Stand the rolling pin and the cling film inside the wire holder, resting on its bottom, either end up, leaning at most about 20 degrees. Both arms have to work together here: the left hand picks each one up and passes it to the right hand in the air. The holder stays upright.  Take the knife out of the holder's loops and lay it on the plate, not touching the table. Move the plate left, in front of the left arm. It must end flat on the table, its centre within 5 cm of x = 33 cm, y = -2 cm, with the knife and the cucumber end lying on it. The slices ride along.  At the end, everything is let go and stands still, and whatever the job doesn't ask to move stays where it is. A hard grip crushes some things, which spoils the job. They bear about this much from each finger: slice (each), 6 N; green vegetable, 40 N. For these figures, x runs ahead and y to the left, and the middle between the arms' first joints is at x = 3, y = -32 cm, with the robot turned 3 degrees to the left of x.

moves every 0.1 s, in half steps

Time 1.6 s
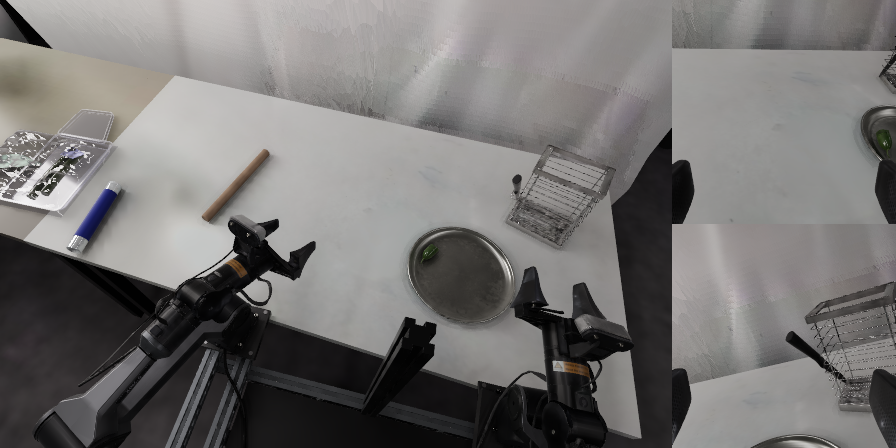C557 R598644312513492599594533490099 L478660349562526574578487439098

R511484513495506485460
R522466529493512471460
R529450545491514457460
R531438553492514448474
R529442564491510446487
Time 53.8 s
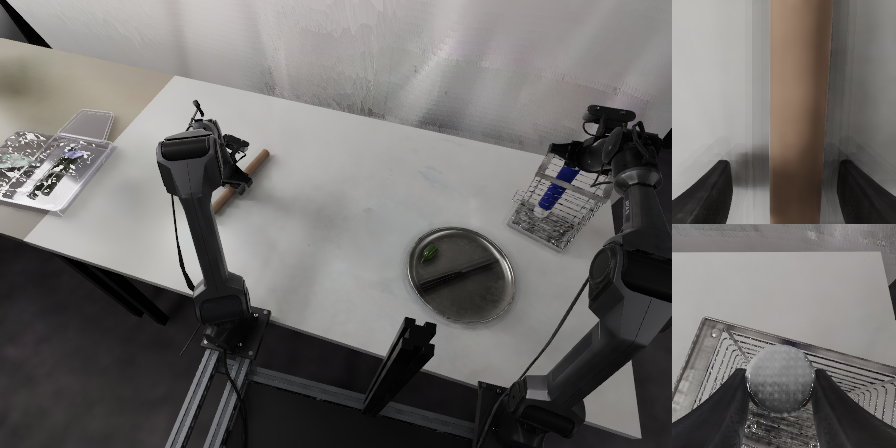C557 R639647390523577559594498465035 L426706416503599511587503451056

R490518503 L511504503
R491516505497500503520 L509504503500502500460
R491516505497500503520 L509502503500502500460
R491516505499500503518 L509502501502500499460
R492516502 L505500503502500499476
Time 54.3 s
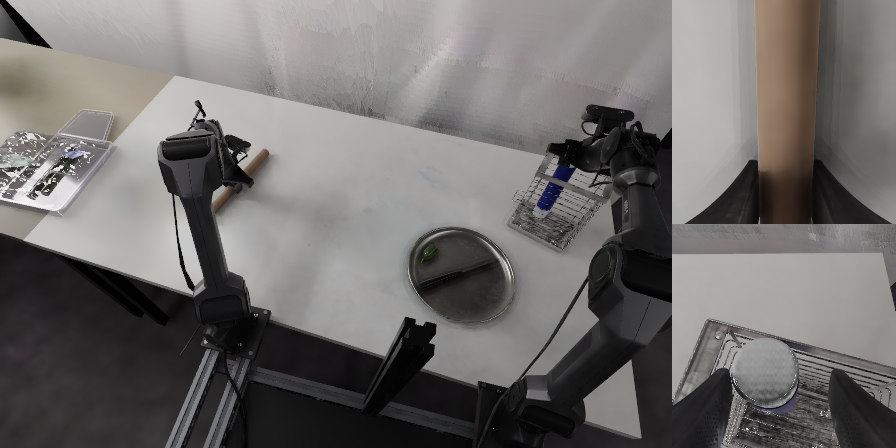C557 R638647390523577560594499465054 L427707417503599511586502450025

R494516500 L503500501502500499476
R497514497 L503500501502500499476
R499510496
R499506498
hold
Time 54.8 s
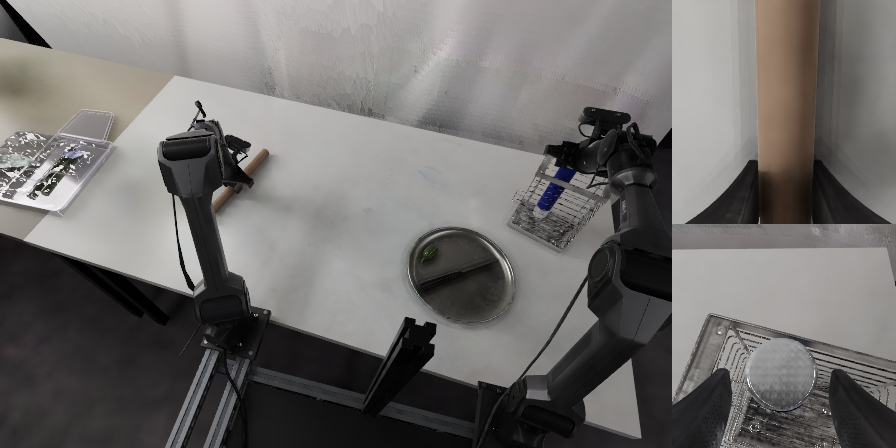C557 R638649390522578559594499465054 L427707417503599511586503450025

hold
hold
R493480483 L503468501
R485460467 L503434501
R476442455 L513402500506502500490
R470428451 L520378502513504500490
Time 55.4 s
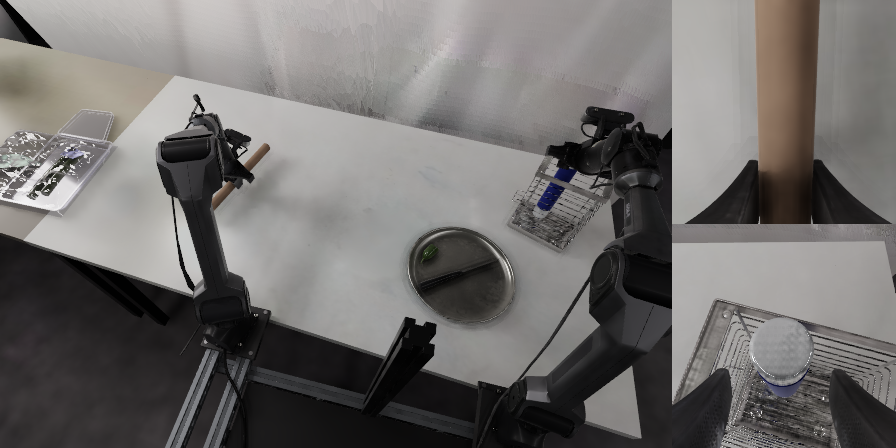C557 R636645386522579558594499465054 L429699417504599513586503449025

R458432461504496501506 L537390505516508499490
R449444472506494505506 L552408507516512497490
R450458480506494505500 L556430504513514496490
R439464488509494508500 L564444497513516496490
R431466492511492509500 L569450493513516496490
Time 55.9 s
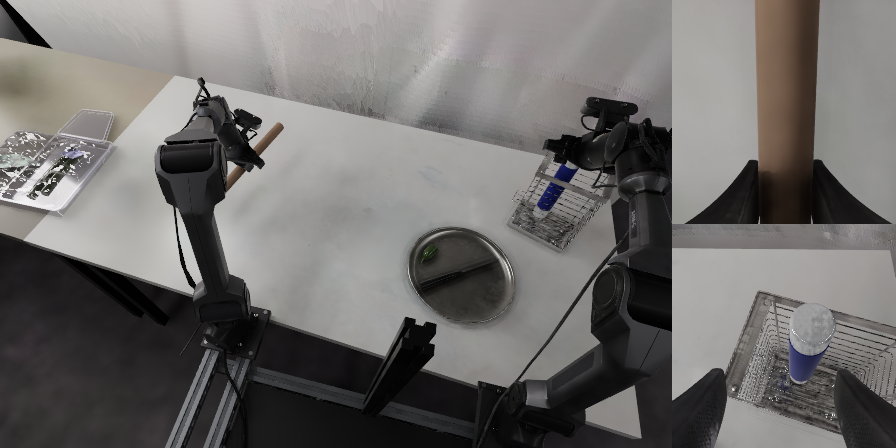C557 R627636382519577561595501469060 L441684418509597523582506444025

R421466495512492511500 L573452494515518495490
R417462497514490510500 L576450495517518495490
R418460499516490512500 L575448493519518494490
R417460497516490512500 L575448491519518494490
R443468499513494508500 L549460495513514496490
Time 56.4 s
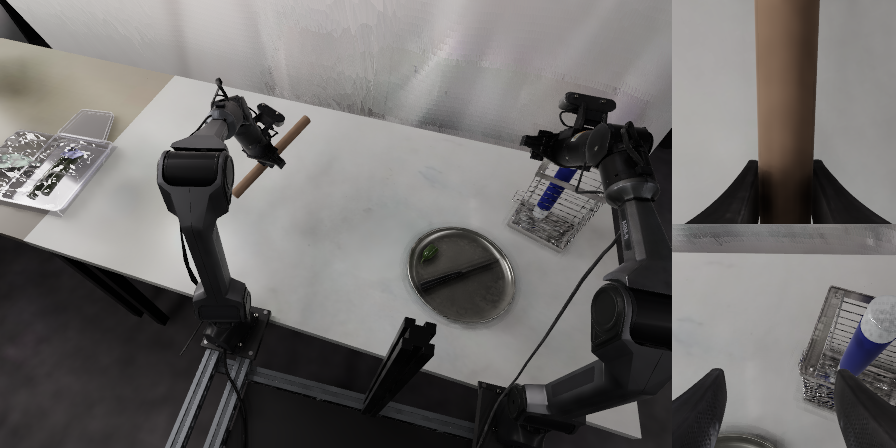C557 R613632381511574566596508475060 L456677416516594531576508436025

R442468495514494510500 L548460491513514496490
R436468491514492510500 L555458487515514495490
R425464488514490512500 L565452482519516494490
R443468493512492511500 L549460489515512495490
R442468489512492511500 L548460487515514495490
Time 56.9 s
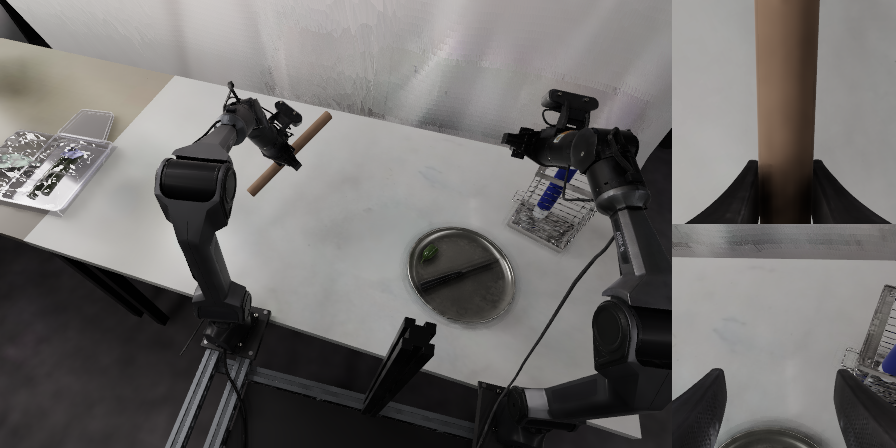C557 R600629380503571570597515481060 L469672413524590536570510429025

R436468484512492513500 L555456481515514495490
R425464482515492514500 L565450473518516492490
R443468486512494511500 L547460481515512493490
R445468484512492513500 L546460479515512493490
R441468479511492513500 L550458474517514493490
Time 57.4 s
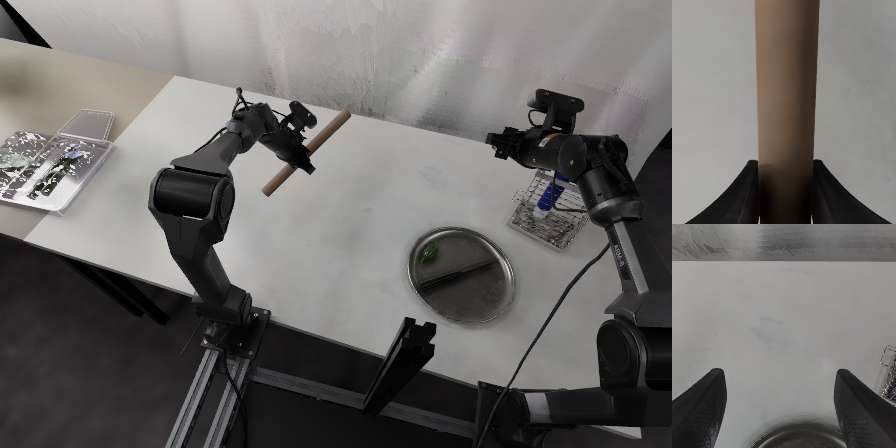C557 R588625377494567574597522487060 L481666408533585541564512424025

R429466474513490515500 L561450466518518492490
R445470479511492513500 L545458476515514493490
R447470477511492513500 L542458472514512491490
R441468472511490515500 L546456467516512491490
R429466466512488517500 L558452457520516490490
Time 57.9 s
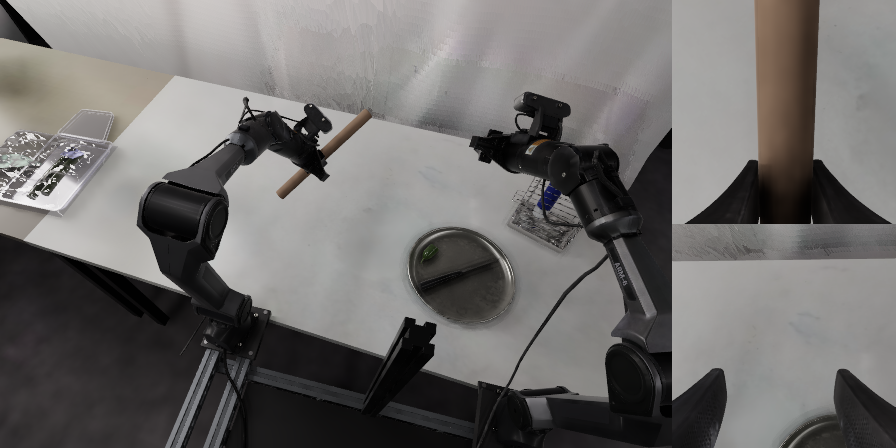C557 R577622372485563576595530494060 L493659400542579545557515419025

R446470475511492513500 L541460470515512493490
R449470472509492514500 L538458467514512491490
R446470467509490516500 L540456460515514489490
R437468459510488518500 L550450447519516486490
R451472469509492516500 L535460464515512489490
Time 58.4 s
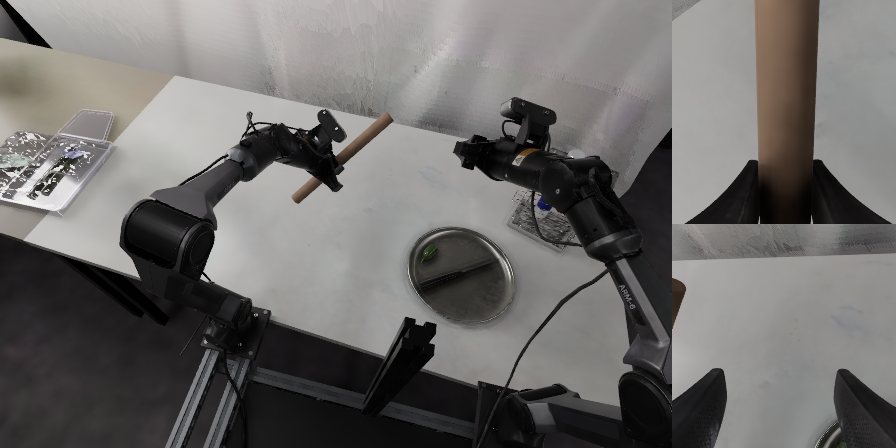C557 R565619366474558577592538503060 L502653391553571546550518415025

R451472465507492517500 L532460461513512489490
R449470459508490518500 L534458454515514489490
R441468451508488520500 L544452440519516486490
R455472464507490517500 L531460457513512489490
R456472461507490517500 L526460456513510488490
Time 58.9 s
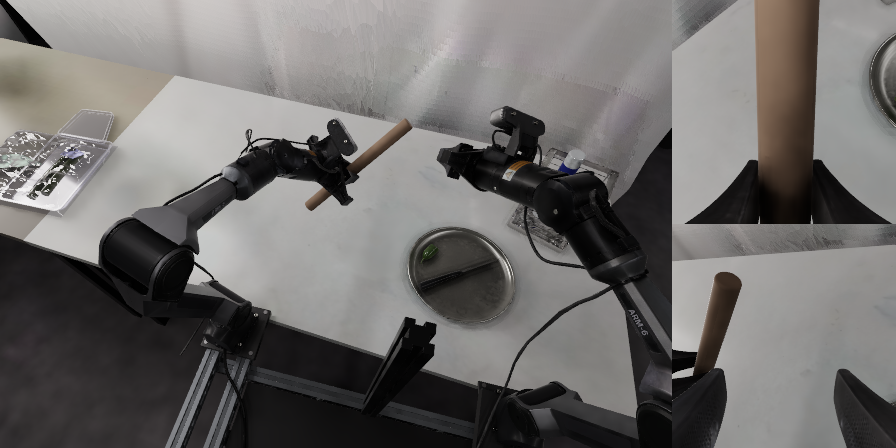C557 R556616359464553577588546509060 L510648381561564546544520413025

R452472454506488519500 L526458448514512485490
R448472447507488521500 L531454438515514483490
R460474458505490517500 L523460453513512488490
R468476464505492515500 L515464462511510488490
R473478467504492513500 L510468465512508490490
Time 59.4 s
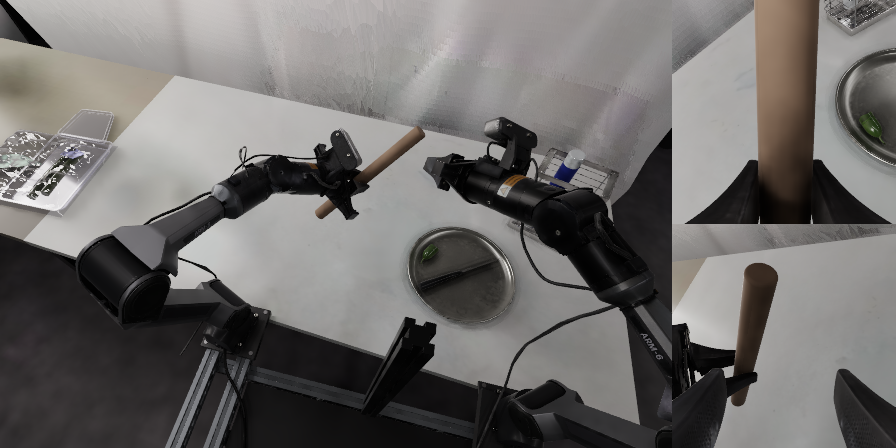C557 R548614352455548575583554515060 L514643371570556544539522411025

R475478468504492513500 L510470465512508490490
R476478472504494513500 L509472470510508491490
R480480477504496511500 L507474477508506491490
R485482479503496510500 L504476480508504493490
R488482483503496510500 L503476484506504494490
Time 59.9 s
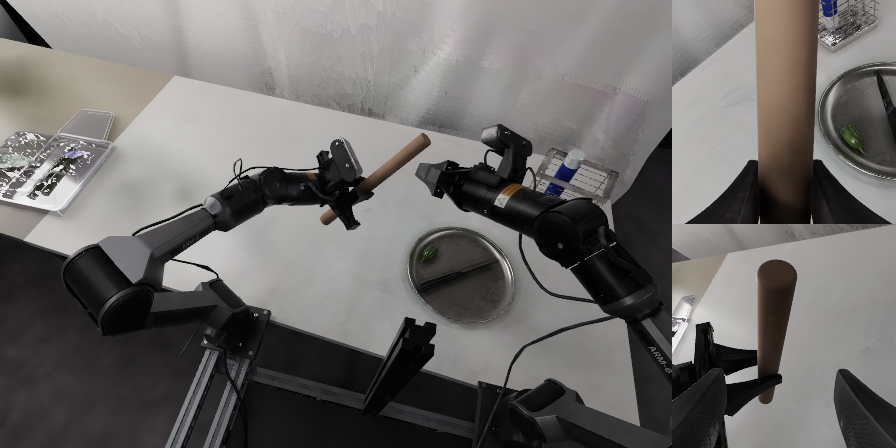C557 R543613347449545573578559518060 L516641364575550543536523410025

R491484484504496507500 L503476484506504494490
R490484482504496507500 L504478486507504496490
R488484483504496507500 L503478484507504496490
R491484486504498507500 L501480491507502496490
R495484491504498505500 L499482498505502496490
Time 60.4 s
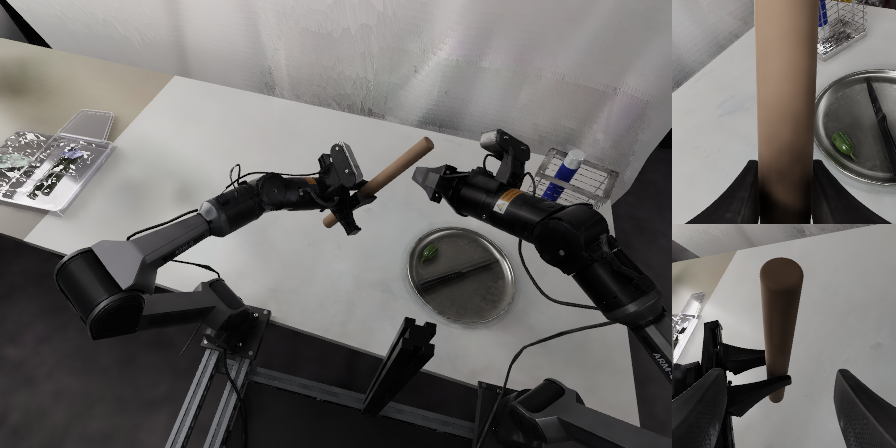C557 R542612344446544572576561520060 L517640361577547542535523409025

R500486494 L498484501
R501486496 L499484503
R501486496 L498486501
R501486496 L496486501
R501488497 L498488501
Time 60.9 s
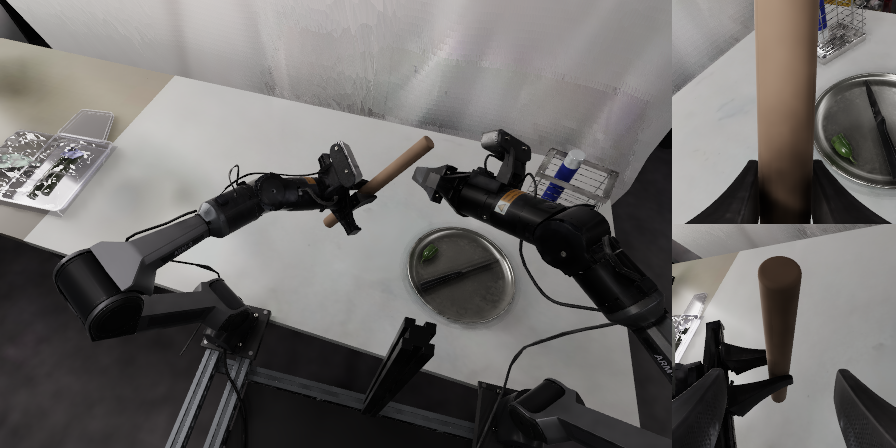C557 R541612344445543572576562521060 L517639360578546542535523409025

R499490498 L499490503
R500494500 L501492502
R500494500 L501492502
R500496500 L500496500
R501496502
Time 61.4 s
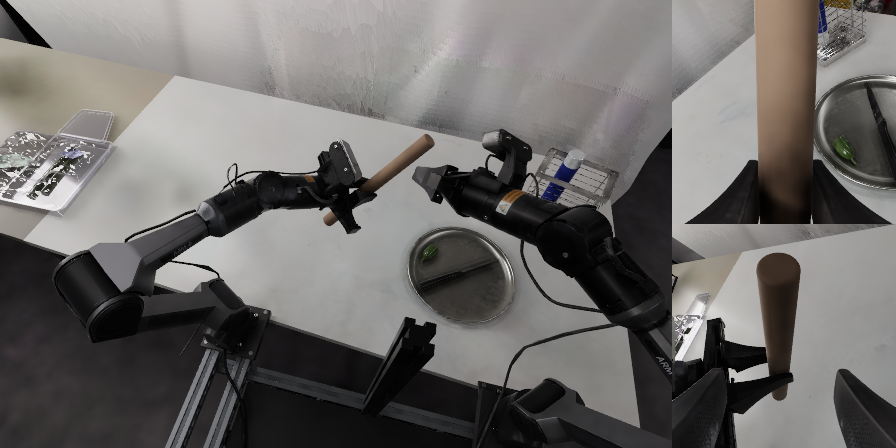C557 R541611344445542572576562522060 L517638361578546542534524409025

hold
hold
hold
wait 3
R491504526
R483506547
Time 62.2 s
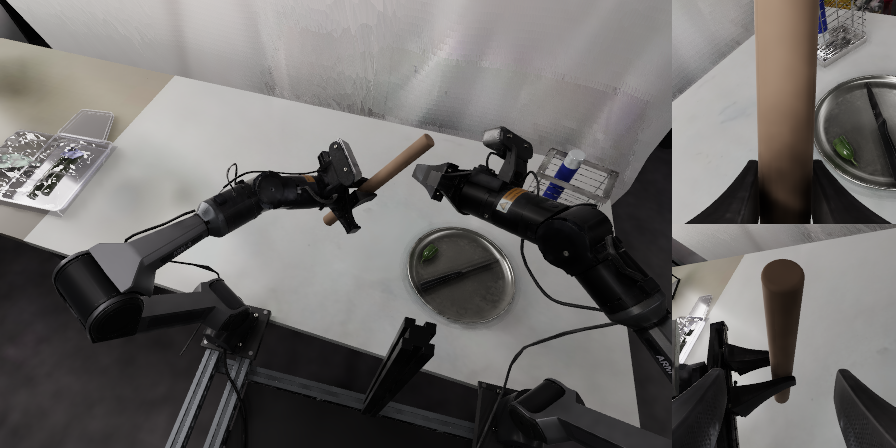C557 R541610345445541572575562523060 L517638361578546542534524409025

R479510559
R483514545
R485514538
R488512535
R488512535
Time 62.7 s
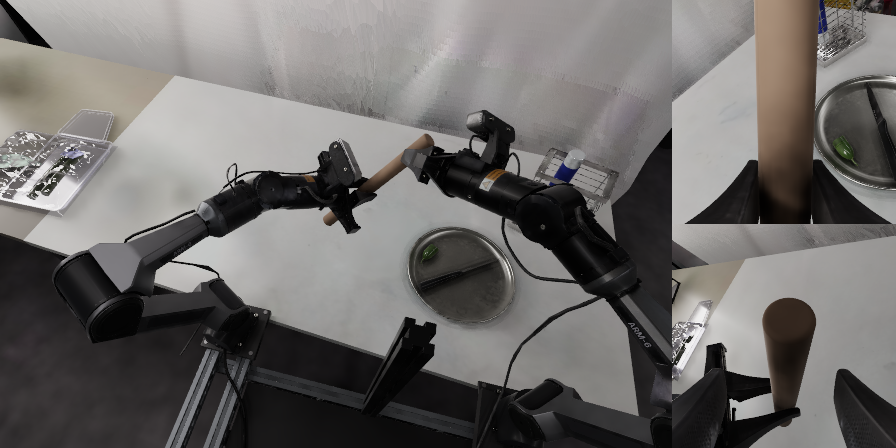C557 R537611353444541572575562523060 L517638361578546542534524409025

R491512532
R494512521
R495510518
R493510519
R493510523
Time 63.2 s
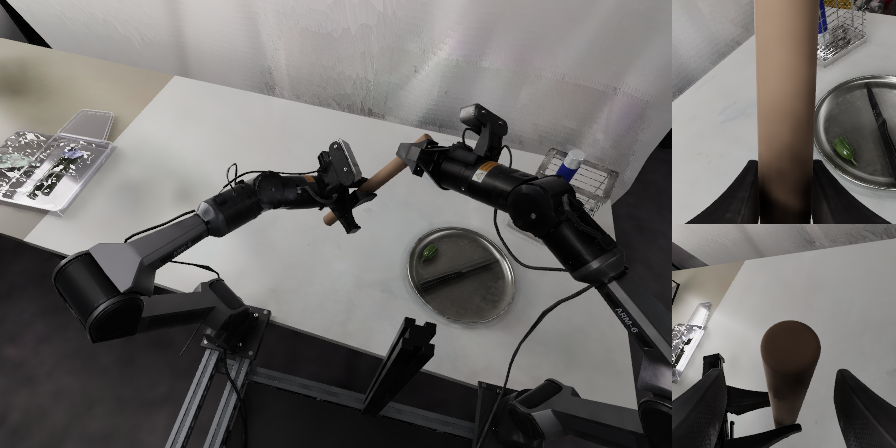C557 R536611357444541572575562523060 L517638361578546542534524409025

R495512518
R495512516
R495512516
R496510514
R499510511
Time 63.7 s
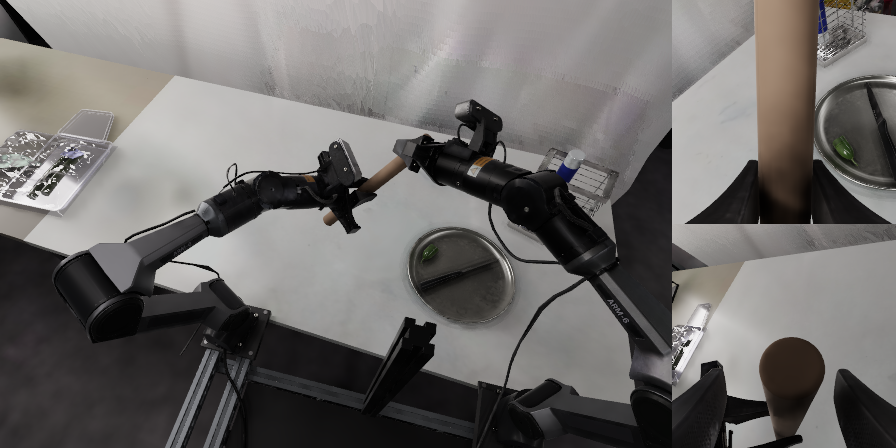C557 R535612359444541572575562523060 L517638361578546542534524409025

R500510506499502498460
R500510506499502498460
R500512506497502499460
R497512503497500499474
R497510503497500499475
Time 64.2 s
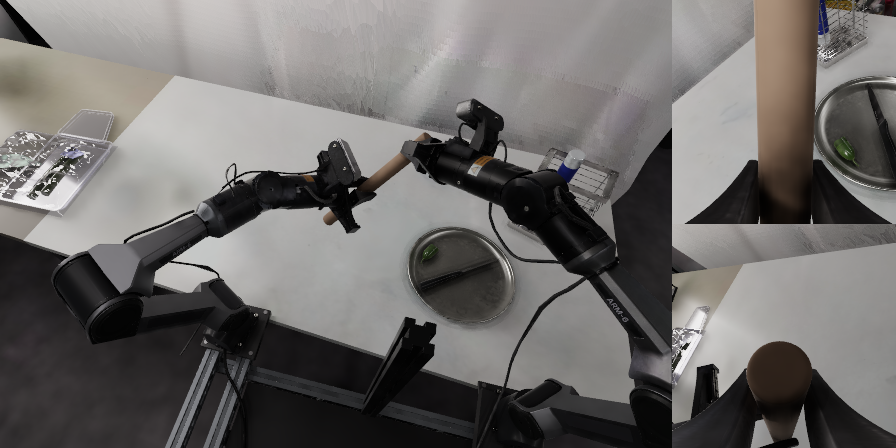C557 R536612360445541573575562522026 L517637361578545542535524409025

R497510503497500499475
R497510503497500499475
R498508501
R498506501
R498506501
R498506501
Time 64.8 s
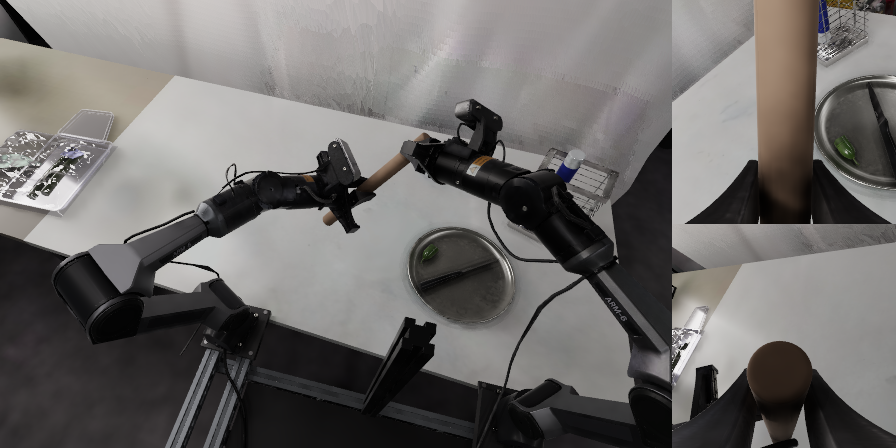C557 R535612360445541573576562522026 L517638361578546542535524409025

R499504498
R499504498
R499504498
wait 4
L502498499503500501528
L502498499503500501528
L502498499500500500523
R504488499 L499502503
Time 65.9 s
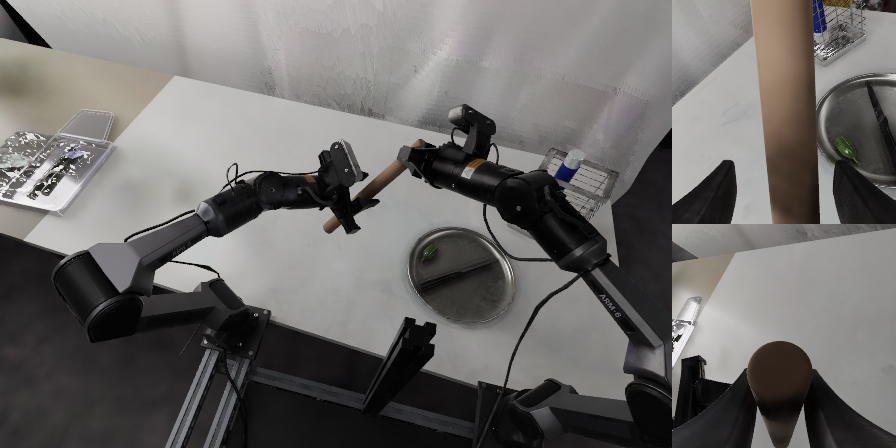C557 R535616360446545571577561520026 L517637360578546542533526409052

R504478501506502505490 L497502505
R504478501506502505490 L497502503
R504480501505502503490
R502480499505500503490 L476490489
R502482499 L450476476496498499500
R502486499 L444472467496498499500
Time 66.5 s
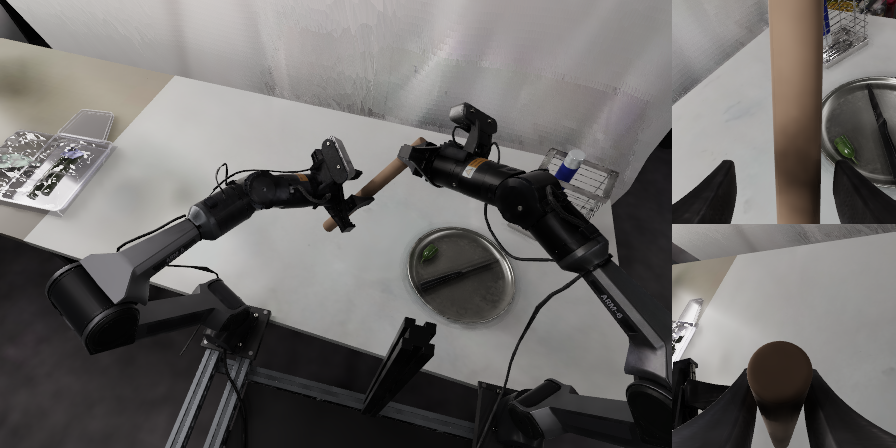C557 R535615360446544571577561521026 L514635360578545543536524410052

R526478515506506498490 L462488472488498502472
R551470528506512494490 L482502483481498500472
R563468535508514491490 L493506492479496500484
R571474534505514488490 L506514498475494500500
R573480534503514484490 L518522503470492497500
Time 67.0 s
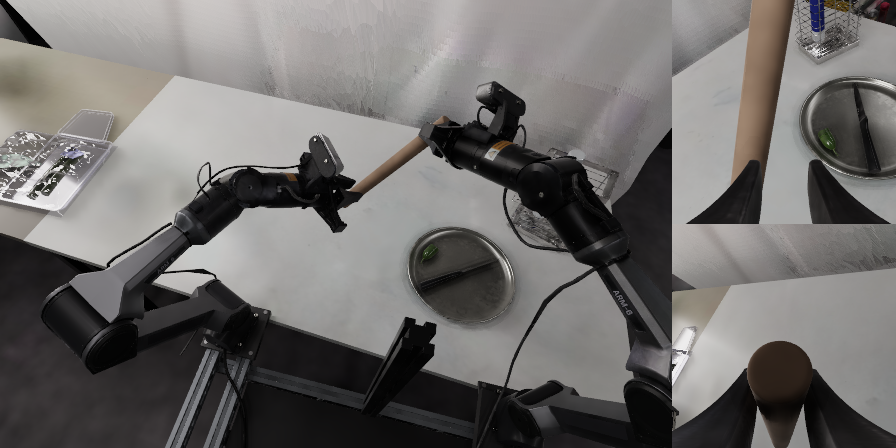C557 R543606364451539578578559519026 L510633357578548540539513409025

R571486532501514483490 L521528506470492499500
R573488532499514484490 L526536504468494499500
R577490532499516484490 L529534506468492499500
R576494529497514484490 L529532506468492499500
R577492526497516482490 L531532505468490499500
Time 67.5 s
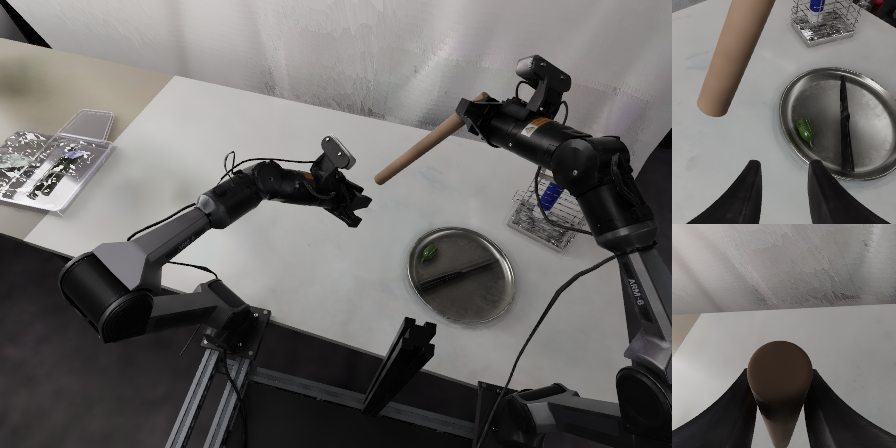C557 R560598370464538585585551513026 L515642359575558532546489412025

R581492523497516482490 L531534505468488499500
R578494522497516484490 L531536505470488499500
R581494519497516484490 L531538505471488501500
R583492516497516482490 L532540502471488503500
R579494513495516483490 L532538501471488503500
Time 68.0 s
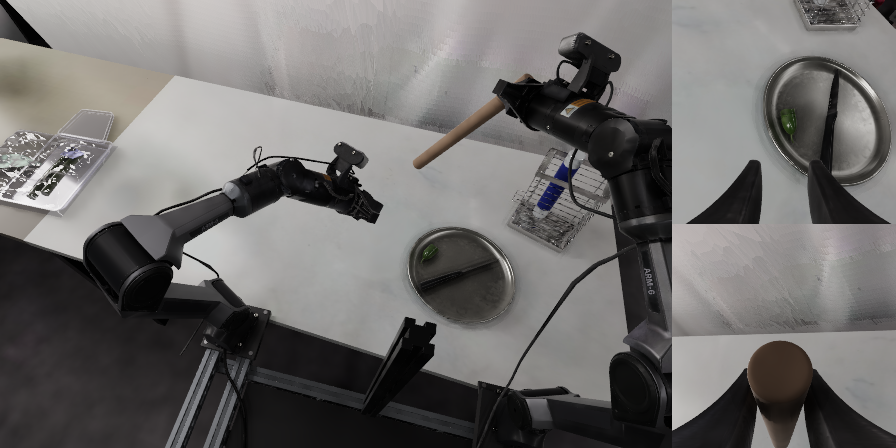C557 R575591372478538590590543504026 L521650360572564525554470422025

R583494510495516483490 L531540499471488503500
R586494507495516483490 L529544499472488505500
R583496505493516485490 L529542499474488504500
R584496501493518485490 L530546497472486505500
R585496496493518485490 L530548495472486505500
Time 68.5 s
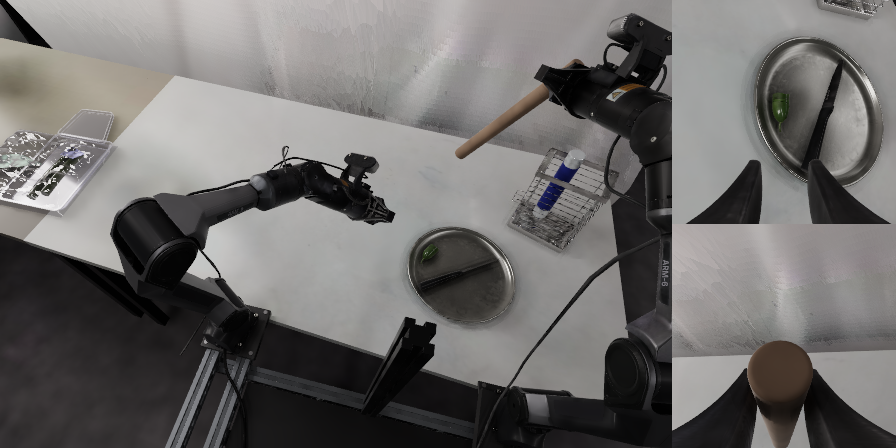C557 R591585372492538592593535493026 L527660360568571518563456436025

R582498495493518485490 L529546493473486506500
R584496493491518484490 L529548491473486506500
R587496490491518484490 L529550491473484506500
R582500489491518486490 L526550490475486508500
R586504486489518487490 L526552488475484508500
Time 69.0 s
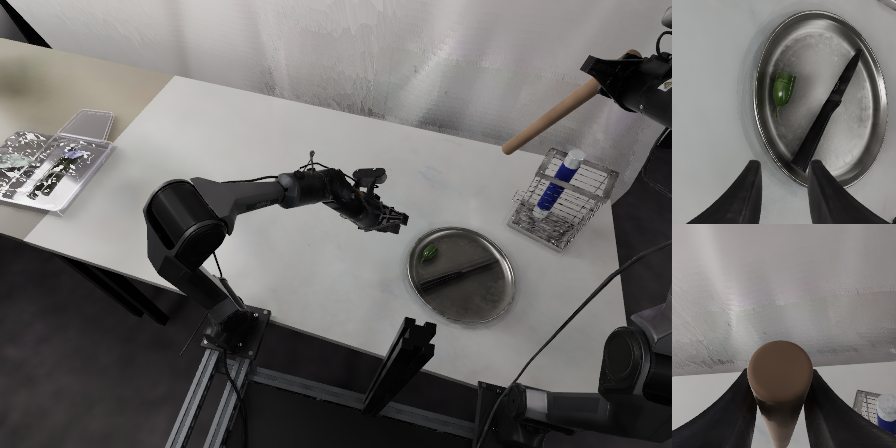C557 R606579369506538592595527483026 L532669359563577511571448452025

R588506485489518487490 L527554485476484510500
R586510486489518487490 L525552486478484509500
R588516485489518487490 L524556484476484510500
R586520488488516489490 L522556483478484511500
R585522490488516489490 L519554481478484511500
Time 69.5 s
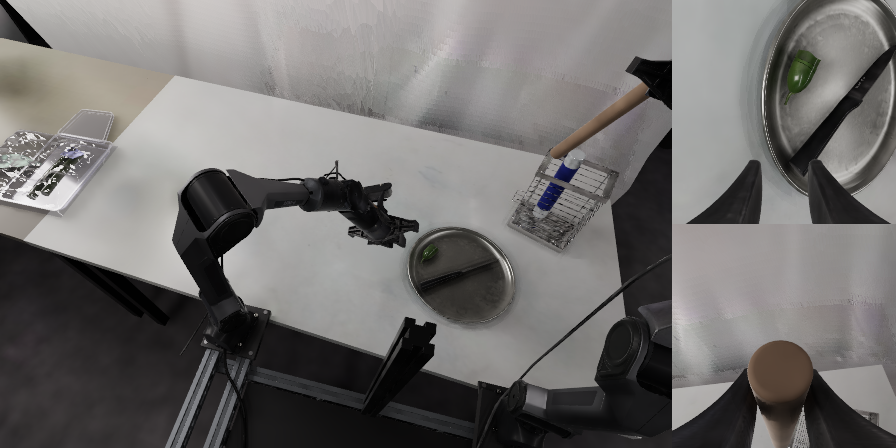C557 R624577363523538590593518469026 L536682355556583504581446475025

R560524496489510493490 L514536485485490507500
R550524499490508495490 L511530488490492507500
R544522501492508496490 L511528488492494507500
R544522501492508496490 L511528488491494505500
R540522502493506498490 L507526489494496506500
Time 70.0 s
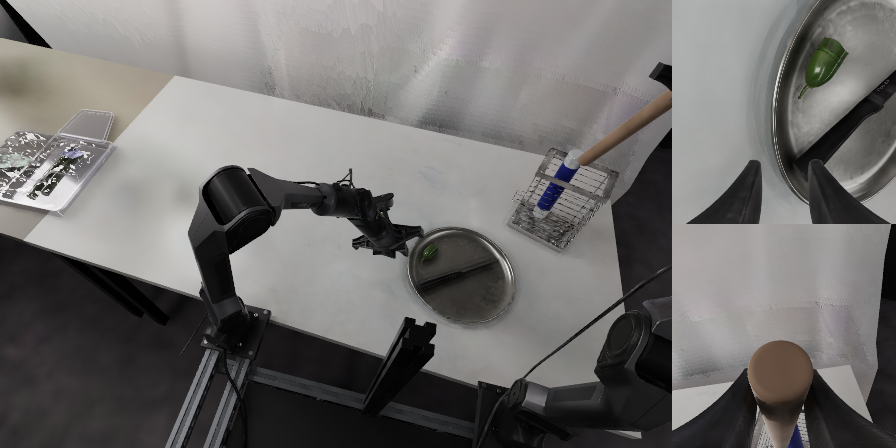C557 R632578361530539587592513463026 L538689353552585500585449487025

R537520503493504498490 L506520492495498504500
R533520504493504498490 L506514492497498503500
R527518506495504497490 L506514492497498503500
R525516505 L508514491
R526516504 L506514492497498503500
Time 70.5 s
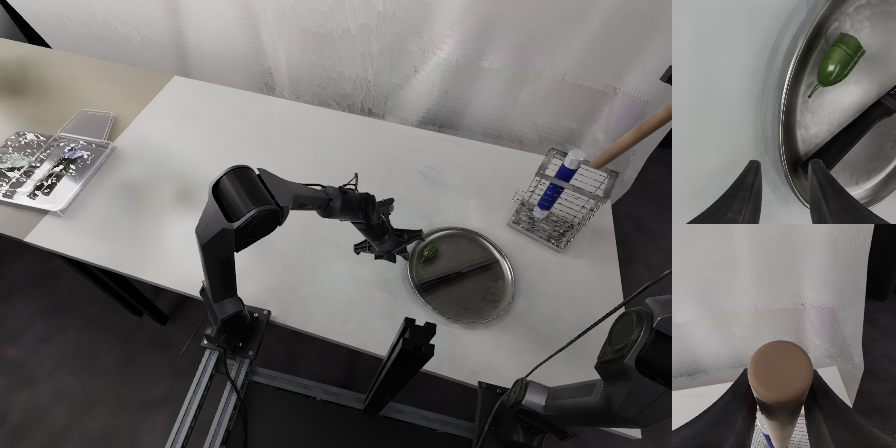C557 R637578360533539586591510460026 L539692352550587499586450491025

R526518504494504500490 L504512492
R519518507 L505506494
R513518508 L503502495
R511518507 L503500497
R511520507 L503500497
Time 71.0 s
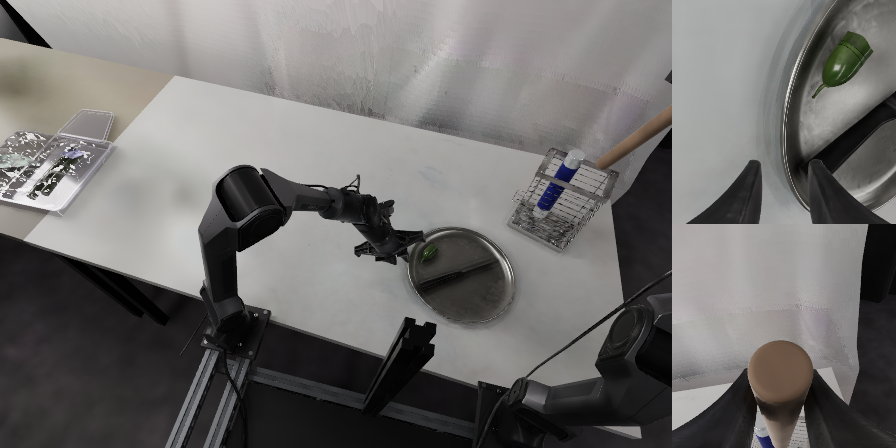C557 R638578360534539585591510459026 L539693351549587499587451493025

R511520507 L503500497
R511520507
R508518506
R505512503
R502508499
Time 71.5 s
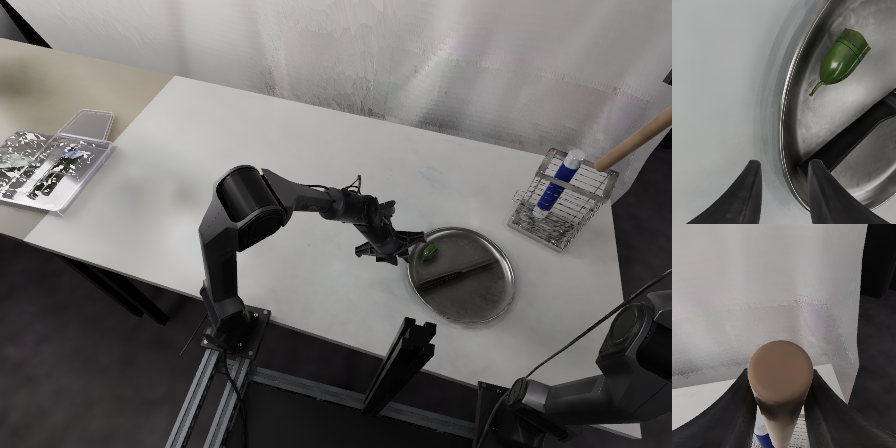C557 R639580361534541585591510459026 L540693351550587498587450493025

R502504499
hold
hold
hold
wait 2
R505528511494498502490 L507518502
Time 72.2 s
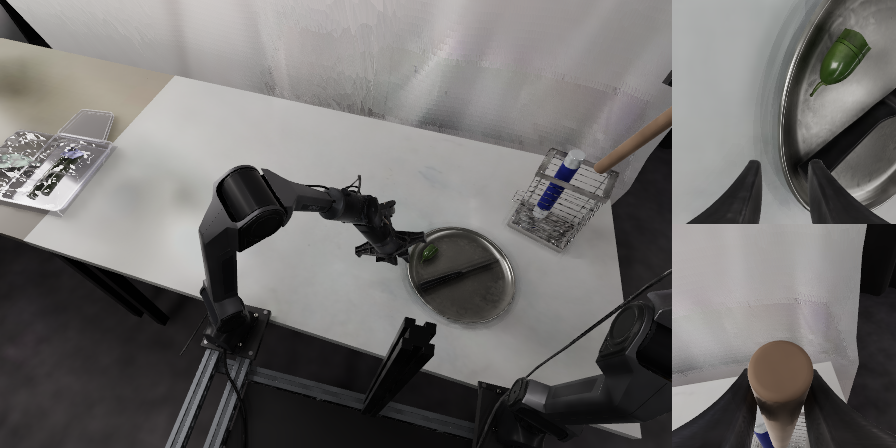C557 R639580361534542584590510459026 L540694351549587499587451492025

R513554521489498504490 L516536503
R515564527487498506490 L518540505
R518576530489500505490 L522538504
R514578531489498505490 L524534503
R511566528492498502490 L521528502
